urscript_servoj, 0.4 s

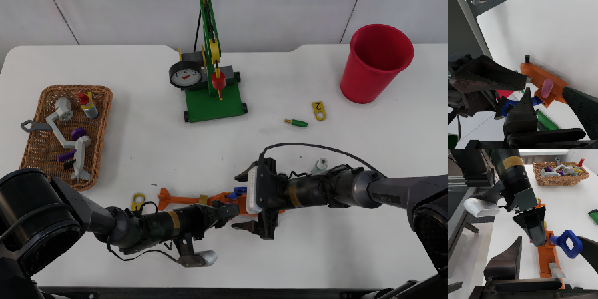R joints 25 98 -30 -82 -40 30, 214 -49 121, 8 76 -64, 100 -9 2, 97. L joints -50 113 -26 18 -46 107, 200 -14 81, 31 -75 -59, 6 64 -77, 62. Camera -8 -24 853, 43 1 -90, -1 -100 -2
servoj([0.4287, 1.7173, -0.5278, -1.4359, -0.6902, 0.5267]) # right
rq_move(5) # right
servoj([-0.8709, 1.9713, -0.4546, 0.3194, -0.8062, 1.8640]) # left
rq_move(96) # left

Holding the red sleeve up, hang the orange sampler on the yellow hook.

servoj([0.3347, 1.5410, -0.5996, -1.1567, -0.7250, 0.5707]) # right
servoj([-0.7461, 1.7294, -0.3557, 0.5912, -0.7923, 1.4276]) # left
rq_move(95) # left
